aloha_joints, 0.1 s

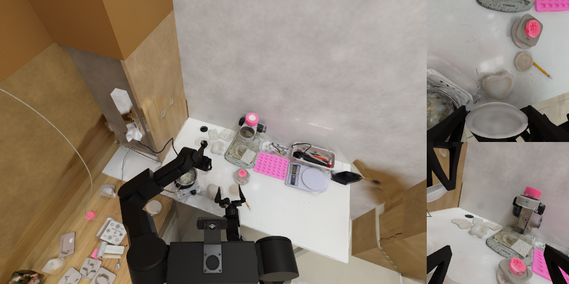R joints 8 11 39 -112 23 -35 15, 366 -91 183, 99 3 13, -1 -96 27, 98. L joints 59 -24 -60 97 74 35 -81, 473 30 217, 11 -42 -90, -47 -82 33, 64. Camera -99 7 1268, 57 -2 -82, -2 -100 1
[1.037, -0.419, -1.053, 1.693, 1.297, 0.613, -1.410, 0.64, 0.138, 0.190, 0.682, -1.948, 0.404, -0.618, 0.265, 0.98]

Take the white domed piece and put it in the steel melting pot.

[1.166, -0.508, -1.215, 1.617, 1.379, 0.296, -1.427, 0.53, 0.171, 0.211, 0.679, -1.974, 0.361, -0.639, 0.220, 1.00]
